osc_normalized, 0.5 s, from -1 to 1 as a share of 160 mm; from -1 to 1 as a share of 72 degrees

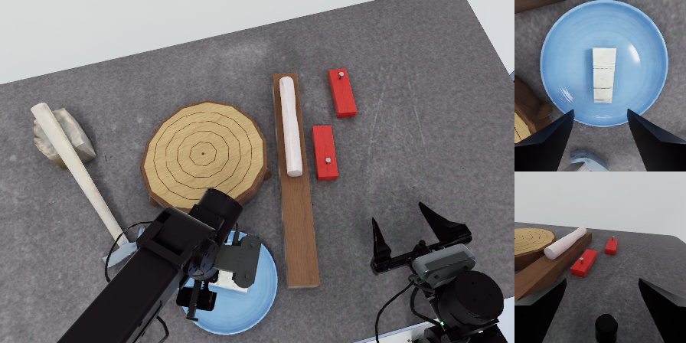R 235 -302 122, 98 0 -21, 1 -100 7, 90. L 250 57 92, 0 0 -100, -90 44 0, 63. Camera 135 -6 752, 38 -11 -92, -29 -96 -1

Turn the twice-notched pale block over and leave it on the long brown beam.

[0.000, 0.000, 0.000, 0.000, 0.000, 0.000, -1.00, -0.053, -0.018, -0.384, -0.003, 0.005, 0.000, -0.11]
